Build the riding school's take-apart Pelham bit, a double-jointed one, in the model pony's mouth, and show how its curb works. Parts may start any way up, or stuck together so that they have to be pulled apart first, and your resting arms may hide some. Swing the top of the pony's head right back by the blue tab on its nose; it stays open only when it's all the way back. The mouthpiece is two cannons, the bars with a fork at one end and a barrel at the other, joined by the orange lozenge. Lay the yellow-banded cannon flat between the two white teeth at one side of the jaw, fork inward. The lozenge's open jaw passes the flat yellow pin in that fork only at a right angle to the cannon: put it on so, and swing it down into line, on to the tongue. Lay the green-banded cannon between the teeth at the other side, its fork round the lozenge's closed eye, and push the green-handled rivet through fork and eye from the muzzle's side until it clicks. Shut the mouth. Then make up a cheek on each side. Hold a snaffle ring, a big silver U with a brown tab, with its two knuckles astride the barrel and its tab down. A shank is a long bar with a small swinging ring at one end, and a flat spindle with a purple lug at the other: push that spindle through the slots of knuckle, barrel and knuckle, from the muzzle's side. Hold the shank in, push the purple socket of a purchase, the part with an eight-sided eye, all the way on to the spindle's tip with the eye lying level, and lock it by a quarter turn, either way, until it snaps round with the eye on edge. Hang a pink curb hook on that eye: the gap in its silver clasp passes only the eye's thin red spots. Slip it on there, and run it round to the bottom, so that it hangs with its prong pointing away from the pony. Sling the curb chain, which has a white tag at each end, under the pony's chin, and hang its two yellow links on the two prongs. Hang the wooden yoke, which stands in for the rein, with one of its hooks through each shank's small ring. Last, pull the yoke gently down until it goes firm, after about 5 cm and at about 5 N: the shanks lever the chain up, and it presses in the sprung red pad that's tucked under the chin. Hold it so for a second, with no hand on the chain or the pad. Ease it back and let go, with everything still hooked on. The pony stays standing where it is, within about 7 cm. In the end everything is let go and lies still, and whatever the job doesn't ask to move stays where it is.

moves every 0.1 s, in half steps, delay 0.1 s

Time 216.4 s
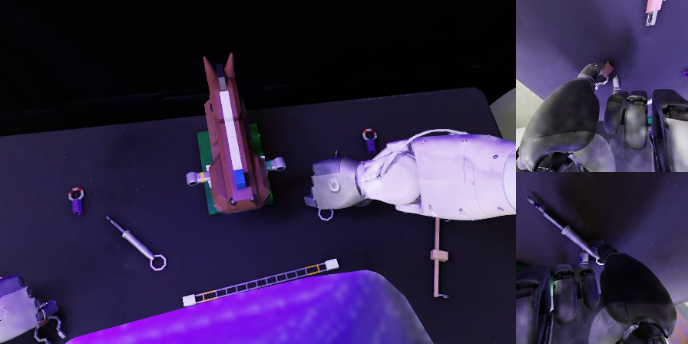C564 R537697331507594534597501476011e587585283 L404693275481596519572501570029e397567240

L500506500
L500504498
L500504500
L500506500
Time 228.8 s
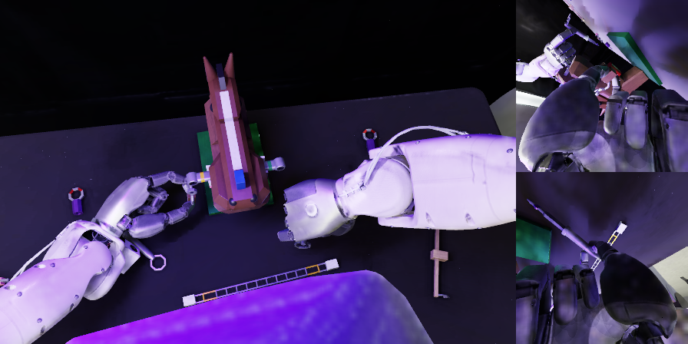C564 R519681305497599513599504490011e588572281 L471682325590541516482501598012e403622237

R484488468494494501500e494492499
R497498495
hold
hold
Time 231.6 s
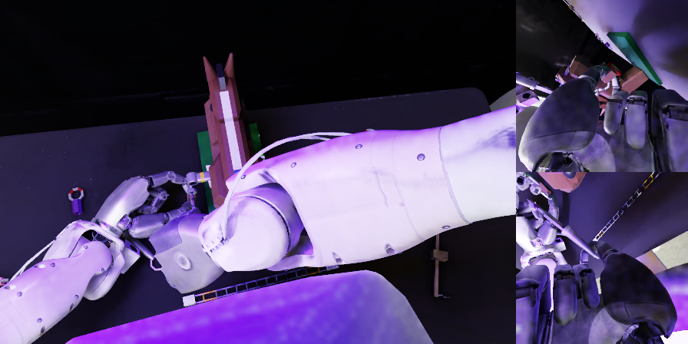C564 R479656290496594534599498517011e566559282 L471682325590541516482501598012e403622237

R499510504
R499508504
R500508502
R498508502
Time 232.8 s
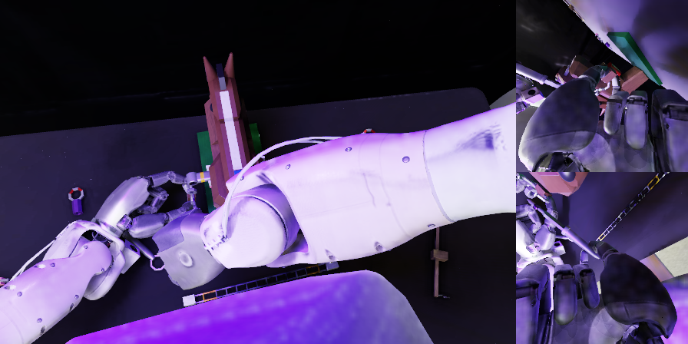C564 R479660292496594534599498517011e565562283 L471682325590541516482501598012e403622237

R500506502e507514506
R502504502
hold
hold
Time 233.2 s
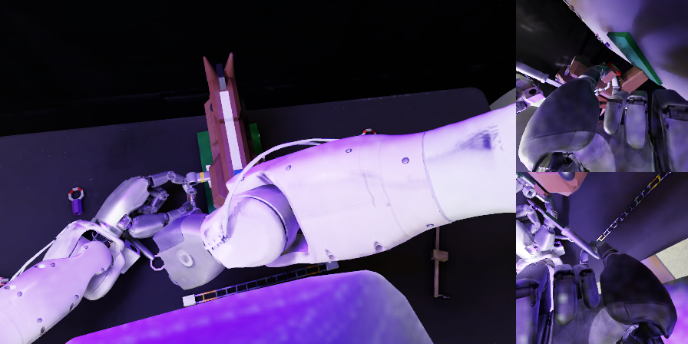C564 R479661292496594534599498517011e565564284 L471682325590541516482501598012e403622237

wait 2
L502498500500498498490
L504496501503498497490
L504496501503498497490
L504494501503496497490
L504494501503496497490
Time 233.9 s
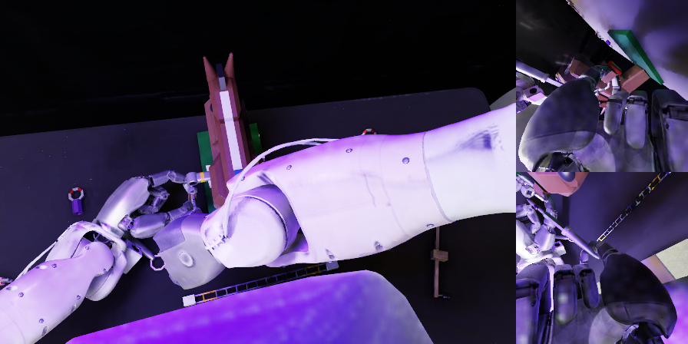C564 R479661292496594534599498517011e565564284 L472681325590539518480500598012e404622236

L504494501501496496490e503516486
L504494501501498494490e503516484
L502496500
L502496500
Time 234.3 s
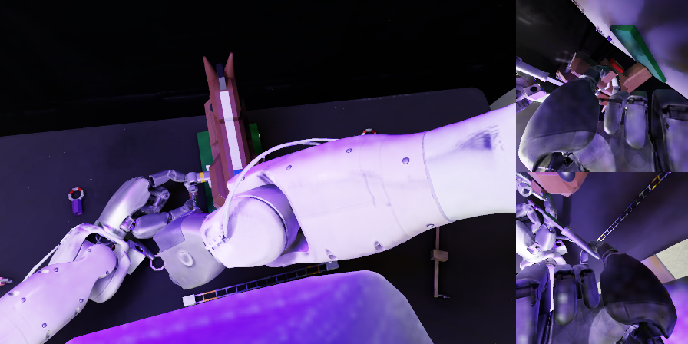C564 R479661292496594534599498517011e565564284 L473680325591536520478500598012e404625235

L502494500501500496490
L502494500
L502494500501500496490
L502494500e505516487
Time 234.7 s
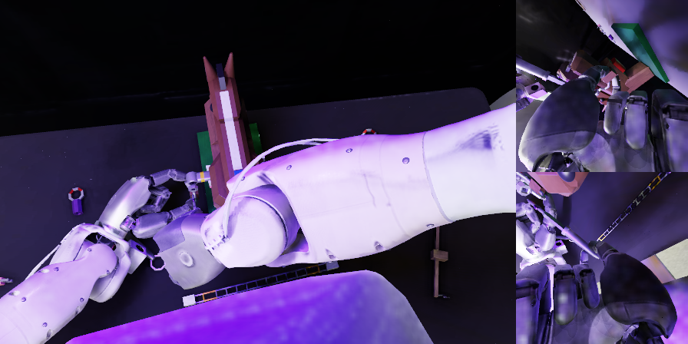C564 R479661292496594534599498517011e565564284 L473679325592534520478500598012e404625235

L504492501501500494490e505518485
L502494498501498494490
L502494500501500496490
L502496500
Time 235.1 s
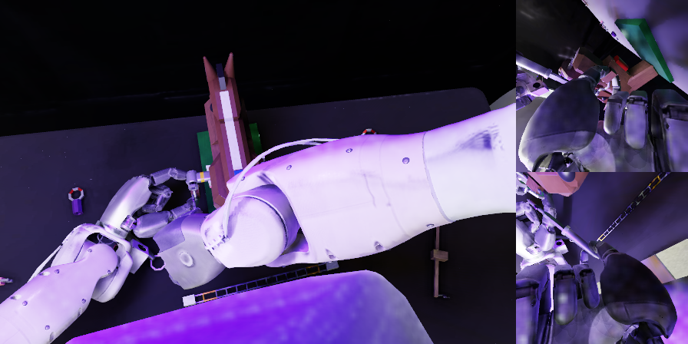C564 R479661292496594534599498517011e565564284 L474678326593530521478500598012e405627233

L504494501501500496490
L502492500501498494490
L502494500e505516487
L502496500501500496490e507516487
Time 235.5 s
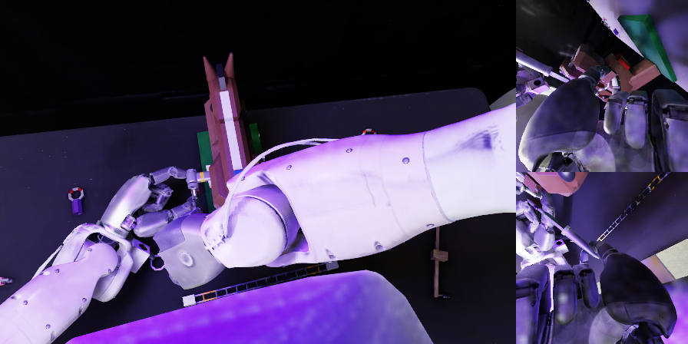C564 R479661292496594534599498517011e565564284 L474676326594528521478500598012e405628232

hold
hold
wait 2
R498500502
R497500505500504502500
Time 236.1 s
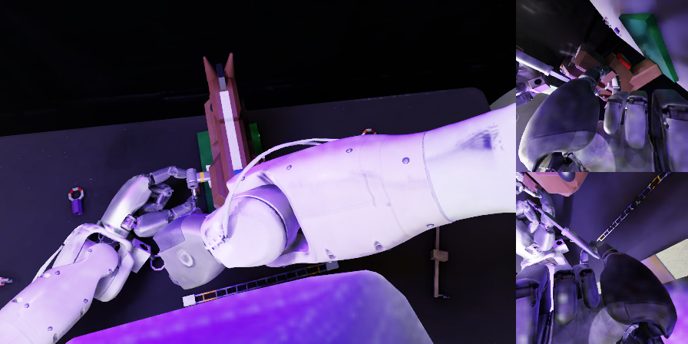C564 R479661292496594534599498517011e565564284 L474676326594526521478500598012e406630231

R497500505
R497500505500504502500
R495500505500506502500
R494500507500506502500
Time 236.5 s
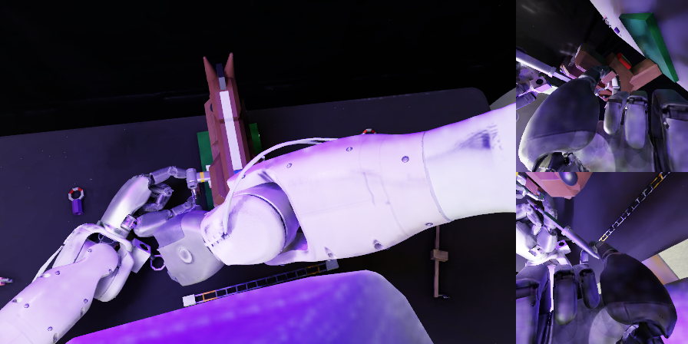C564 R479661293496594534599499515011e565565284 L474676326594526521478500598012e406630231

R497498505
R497498505
R498500508
hold
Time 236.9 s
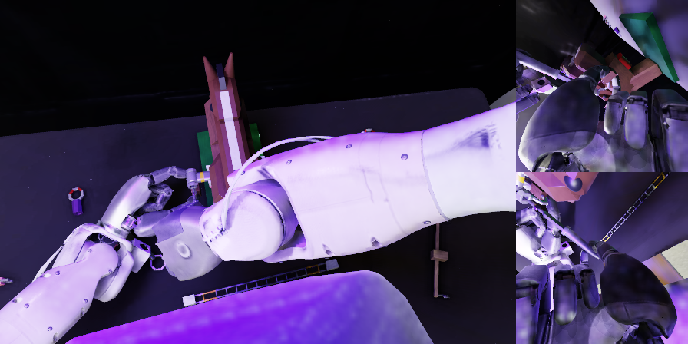C564 R478661295496594534599500512011e565565284 L474676326594526521478500598012e406630231

R498500502
R497500503
R497500505
R497500505
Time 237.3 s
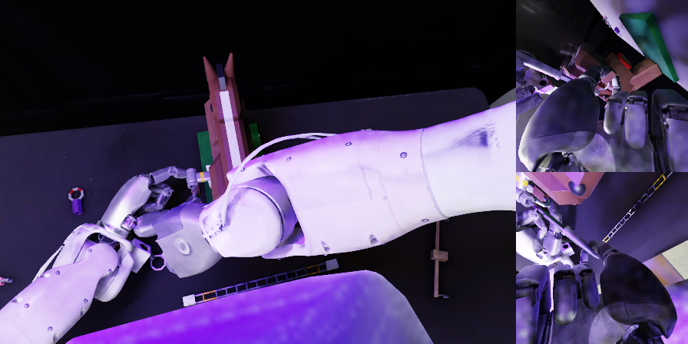C564 R478661296496594534599500512011e565565284 L474676326594526521478500598012e406630231

R499500506
R499500504
R499500504
R499500506e505510503
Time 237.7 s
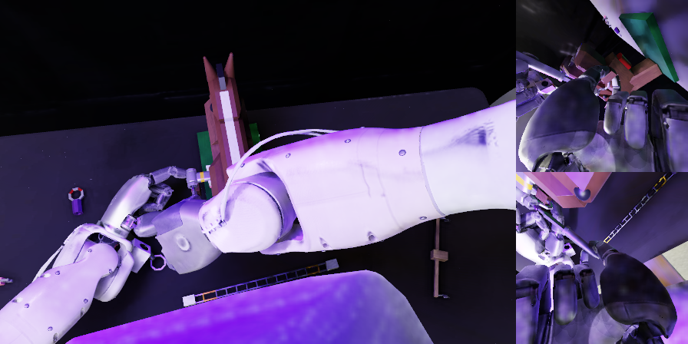C564 R478661297496594534599500512011e565566284 L474676326594526521478500598012e406630231

R497500505e505510503
R498500508
R498500508
R499500506
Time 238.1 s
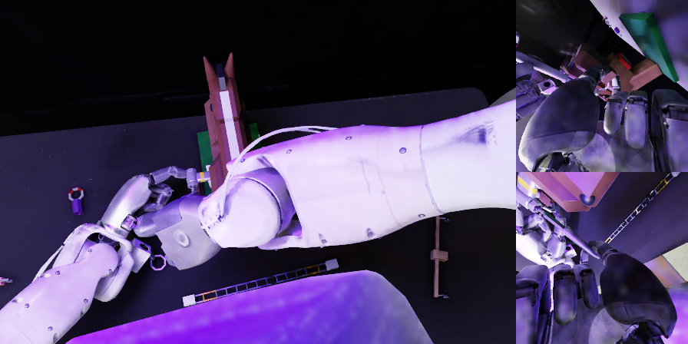C564 R477661298496594534599500512011e566567285 L474676326594526521478500598012e406630231

R499500506
R497500505
R497500505
R499500506
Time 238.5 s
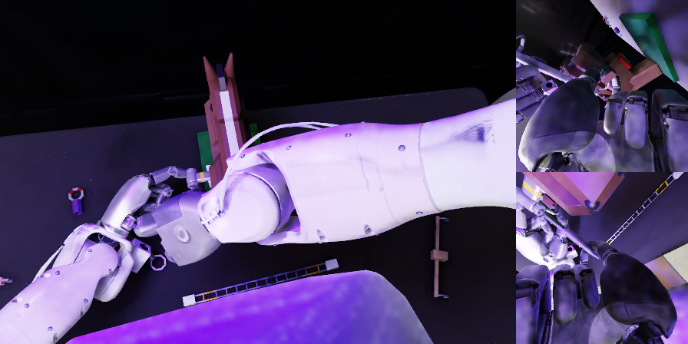C564 R477661300496594534599500512011e566567285 L474676326594526521478500598012e406630231

R499500506
R497500505
R497500505
R499500506
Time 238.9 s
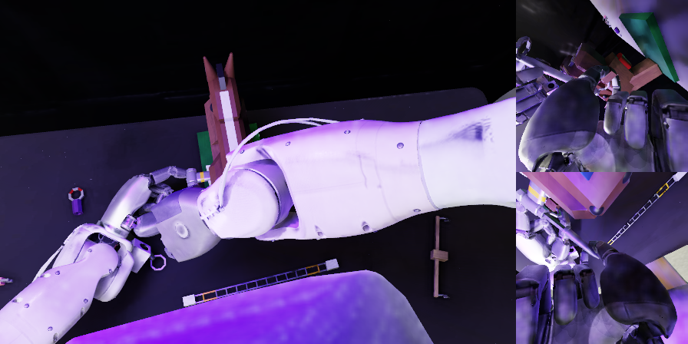C564 R477661301496594534599500512011e565568285 L474676326594526521478500598012e406630231

R499500504
R497500503
R497500505
R499500506
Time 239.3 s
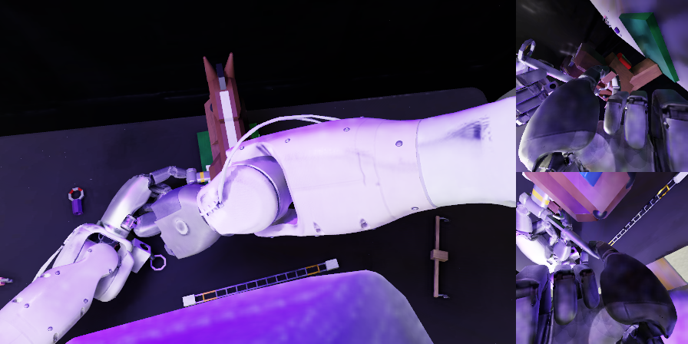C564 R477661303496594534599500512011e565568285 L474676326594526521478500598012e406630231

hold
hold
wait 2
L500500500500500500517
L500500500500500500517
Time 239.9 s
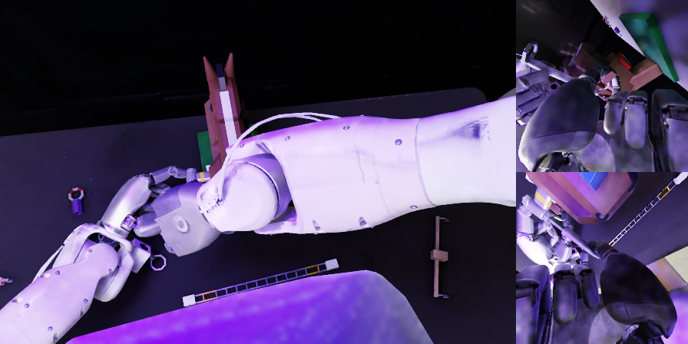C564 R477661303496594534599500512011e565568285 L474676326594526521478500598013e406630231

L500500500500500500512
hold
hold
hold
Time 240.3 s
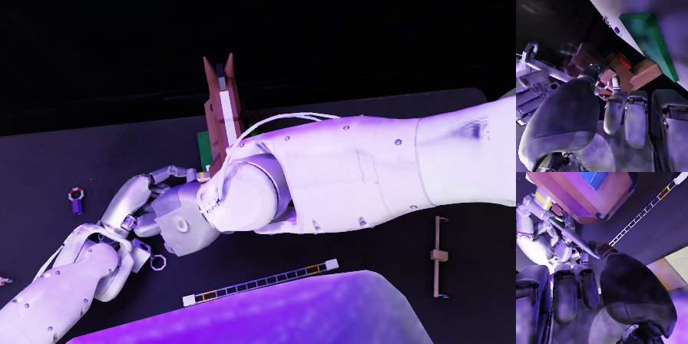C564 R477661303496594534599500512011e565568285 L474676326594526521478500598024e406630231

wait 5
R499500504
R499500506
R499500506
R499500506
R499500504
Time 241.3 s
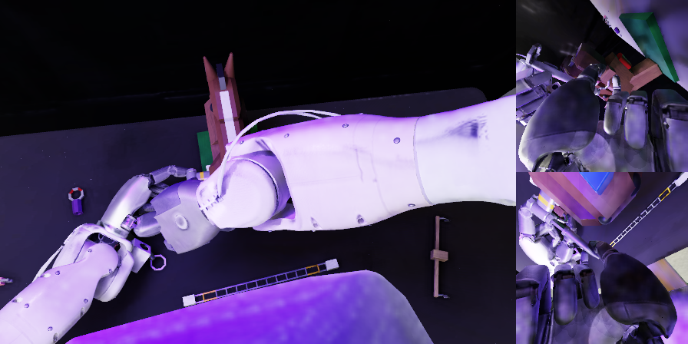C564 R477661304496594534599500512011e565568285 L474676326594526521478500598024e406630231

R499500504
R499500506
R498500508
R499498506
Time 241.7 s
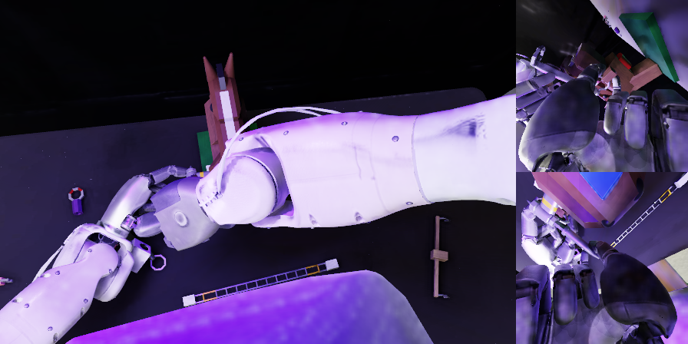C564 R476661305496594534599500512011e564569285 L474676326594526521478500598024e406630231

R499498506
R498500508
R499500506e505510503
R499500506e505510503
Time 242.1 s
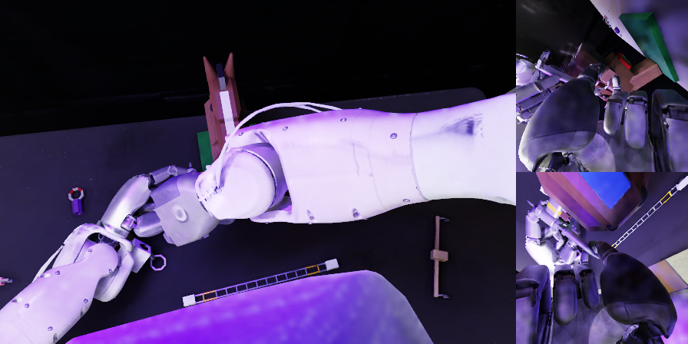C564 R476661307496594534599500512011e564569285 L474676326594526521478500598024e406630231

R501500506
R501500504
R501500506
R500500508
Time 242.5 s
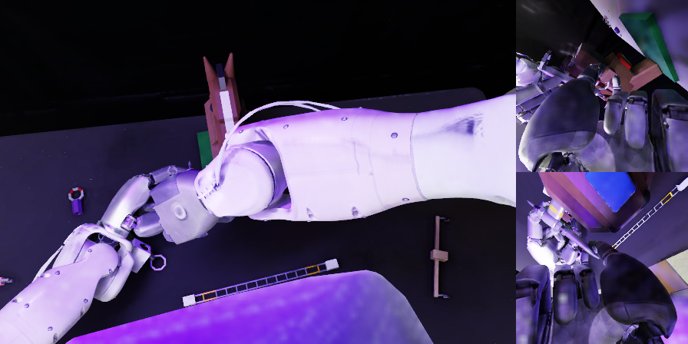C564 R476661308495594533599501512011e564570286 L474676326594526521478500598024e406630231

R500500508
R501500506
hold
hold
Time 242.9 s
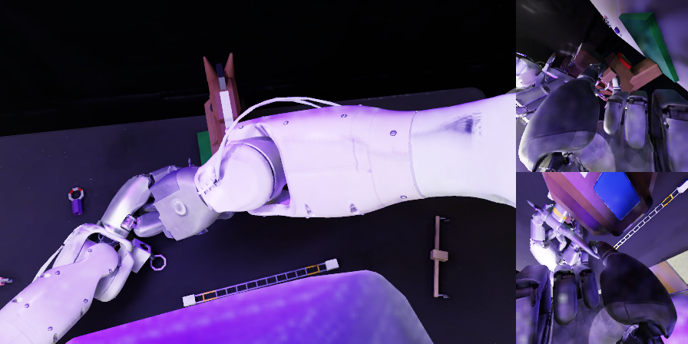C564 R476661309495594533599501512011e564571286 L474676326594526521478500598024e406630231

hold
hold
R500500500500502500518
R500500500500502500518
R500500500500500502510
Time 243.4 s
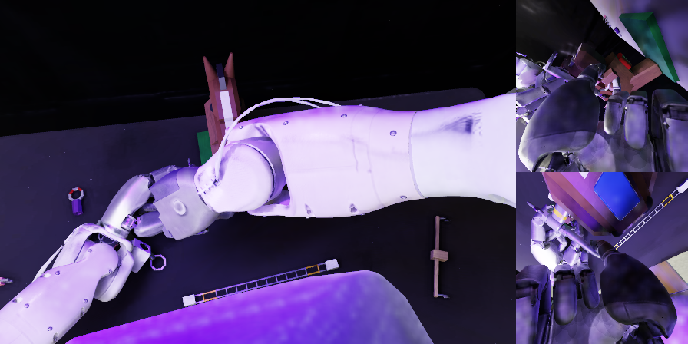C564 R476661309496594534599500512019e564571286 L474676326594526521478500598024e406630231

hold
hold
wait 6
R500488498 L496498499
R501476496 L492496498
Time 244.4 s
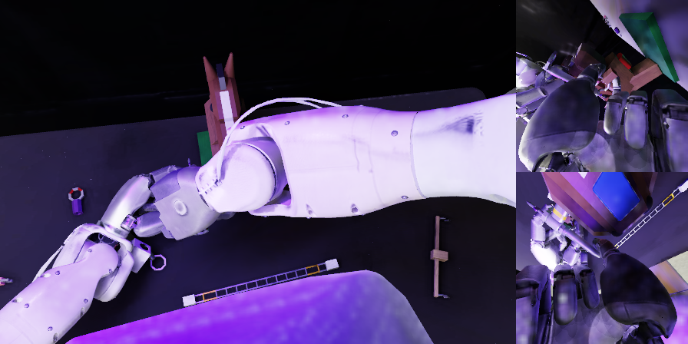C564 R476661309495594533599501512024e565570286 L474676326594526521478500598024e406630231

R500472498 L490496498
R500472498 L490496498
R503472497 L490496498
R502484498 L494498499e503510488
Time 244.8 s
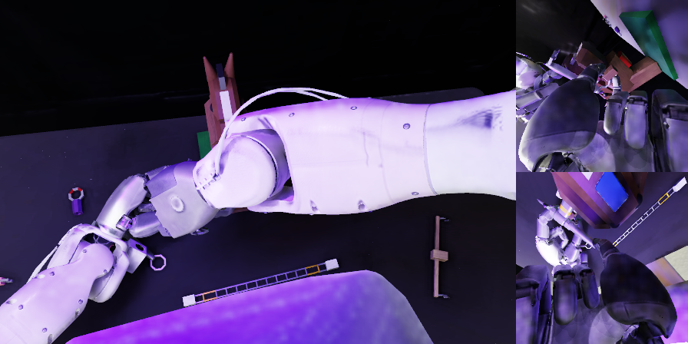C564 R476655308495594533599502512024e566567285 L472675325594526521478500598024e405629230

R500484500 L496498499e503512486
R500476500 L494500499
R502472500 L492498500
R502472498 L492498498
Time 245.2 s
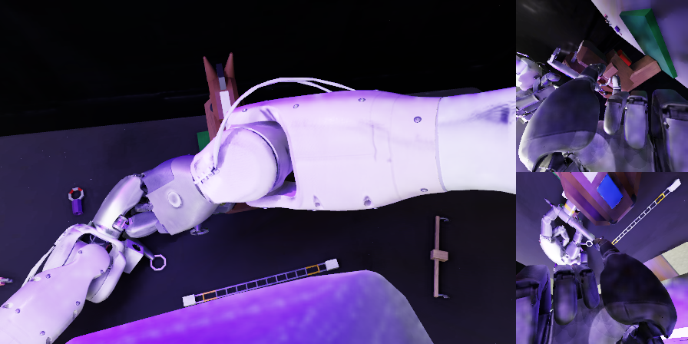C564 R476651308495594533599502512024e567565284 L471675325594526521478500598024e405630228

R500472500e498474491 L492496498
R500476500e496474491 L492496498
R500476498 L492496498
R500474498 L494494499e501508488
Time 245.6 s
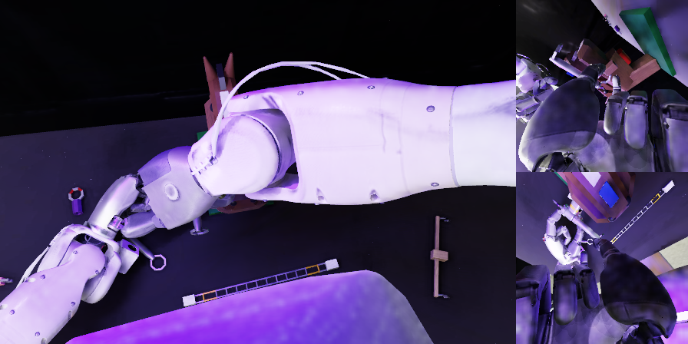C564 R476645307495594534599502512024e568560282 L470674325594526521478500598024e404629228

R500472502 L494492499e501508486
R502474500 L496494499
R502476500 L496494499
R500478500 L496494499
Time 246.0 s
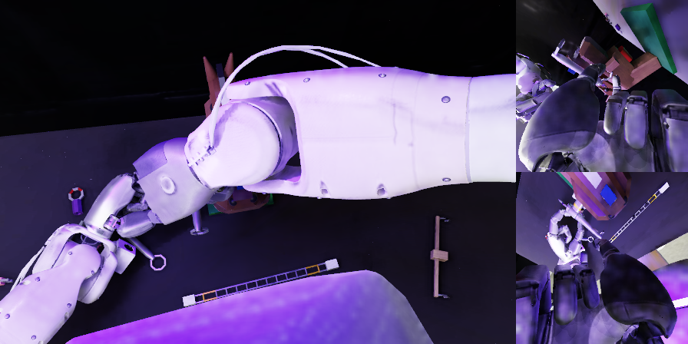C564 R476639307495594534599502512024e569557281 L469673325594526521478500598024e404630226

R500482500e494480490 L494494501
R502484500e492478490 L496496499
R500484500 L496496499
R500486500 L496496501e503508488
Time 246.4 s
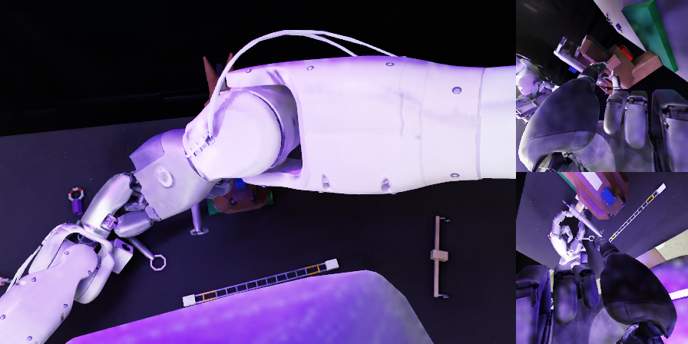C564 R476635308495594534599502511024e568554279 L468672324594526521478500598024e403629225

R500486500 L498496502e505510489
R500488500 L500498498
R500490500 L498496498
R500490500e492484492
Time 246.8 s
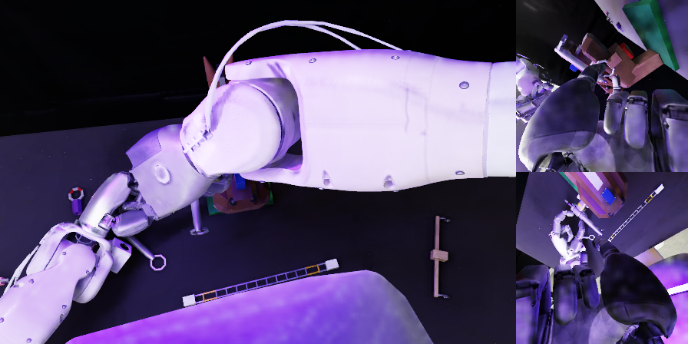C564 R476632307495594534599501512024e569552278 L467671324594526521478500598024e403630224

R502492500e492484492 L498498500
R500492500
R500492500 L498498502
R500494500
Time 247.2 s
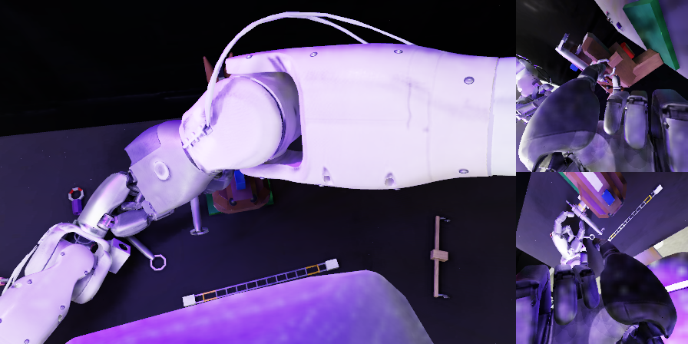C564 R476631308495594534599501512024e568550277 L467670324594526521478500598024e403630223

R500494500 L498498500e504510491
R500492500 Le506512489
R500492500e492486492 L500500500
R500494500e492486492 L498498500
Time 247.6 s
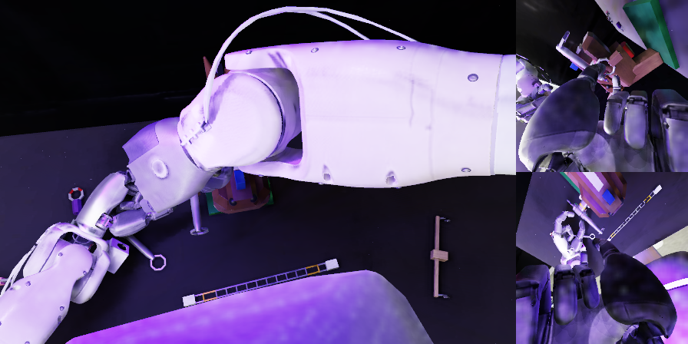C564 R476629307495594533599501512024e568550277 L466670324594526521478500598024e404631222

R500494500
R500494500 L498498500
R500494498 L498496500
R500494498
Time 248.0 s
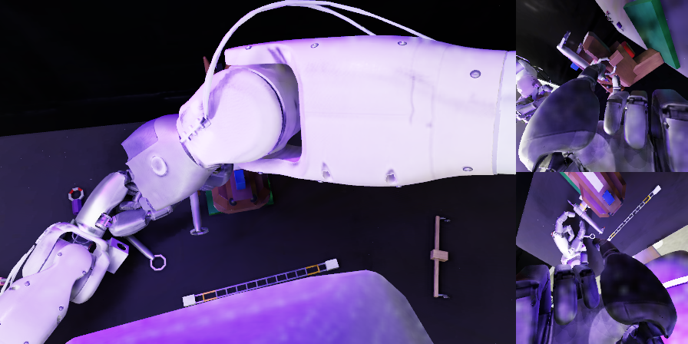C564 R476628308495594534599501512024e567548276 L466669324594526521479500598024e403631222

R500496500
Le506508493
Le506508493
hold
